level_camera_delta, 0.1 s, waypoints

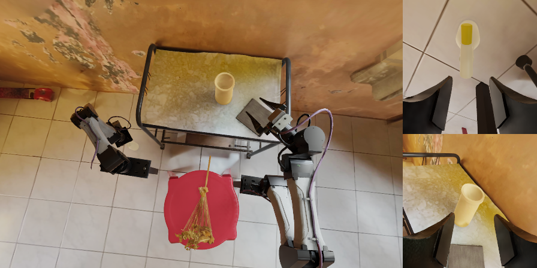R 197 640 240, -70 1 71, 66 -37 65, 60. L -477 1351 251, -11 97 21, 88 0 47, 55. Camera 1574, 2 97 22, 100 -2 0

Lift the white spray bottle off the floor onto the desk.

R500500500501502500501 L503503494497501498499
